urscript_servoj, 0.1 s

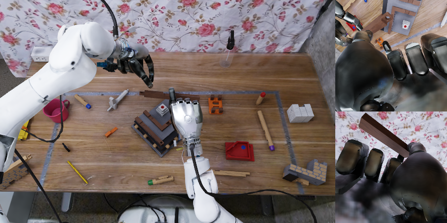R joints -52 -30 -45 -127 -86 -40 1, 559 -14 339, 83 35 -42, -50 15 -86, 15, tips 4 -159 236, 4 -183 238, 9 -150 145, 31 -152 139, 49 -153 126. L joints -32 43 70 -100 -8 47 -63, 580 52 386, -42 -39 -82, 87 8 -48, 28, tips -32 153 225, -32 192 224, -17 159 128, 3 163 122, 21 171 111. Camera 109 -12 1041, 49 1 -87, 2 -100 0
servoj([-0.9024, -0.5199, -0.7801, -2.2167, -1.5056, -0.7065, 0.0186]) # right
rq_move(214) # right
set_thumb([0.004, -0.159, 0.236]) # right
set_index([0.004, -0.183, 0.238]) # right
set_middle([0.009, -0.150, 0.145]) # right
set_ring([0.031, -0.152, 0.139]) # right
set_little([0.049, -0.153, 0.126]) # right
servoj([-0.5589, 0.7506, 1.2205, -1.7372, -0.1477, 0.8225, -1.0971]) # left
rq_move(181) # left
set_thumb([-0.032, 0.153, 0.225]) # left
set_index([-0.032, 0.192, 0.224]) # left
set_middle([-0.017, 0.159, 0.128]) # left
set_ring([0.003, 0.163, 0.122]) # left
set_little([0.021, 0.171, 0.111]) # left

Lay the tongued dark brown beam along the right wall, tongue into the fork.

rq_move(255) # right
servoj([-0.5894, 0.7287, 1.2559, -1.7316, -0.1601, 0.8390, -1.0778]) # left
rq_move(179) # left
